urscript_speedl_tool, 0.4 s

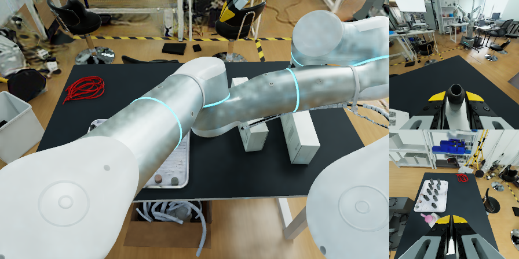R 83 355 701, -57 82 -1, -3 -1 100, 0. L 379 586 712, 34 71 62, 88 -1 -48, 35. Camera 757, 0 78 63, 100 -1 0

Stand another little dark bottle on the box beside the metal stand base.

speedl(in_tool([0.000, 0.000, 0.000, 0.00, 0.00, 0.00]), a=5) # right
rq_move(255) # right
speedl(in_tool([-0.004, 0.001, 0.002, 0.00, 0.00, -0.01]), a=5) # left
rq_move(169) # left
